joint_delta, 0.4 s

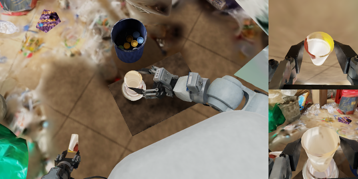R joints -95 48 21 128 20 -16 -19, 341 -65 360, 60 68 -42, 75 -66 1, 60. L joints 43 -27 66 -94 117 3 23, 246 265 25, 43 -22 -88, 46 89 0, 46. Camera 104 38 1207, 23 -10 -97, -41 -91 0

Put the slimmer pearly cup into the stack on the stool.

R518523454416465565495497 L500500500500500500500497
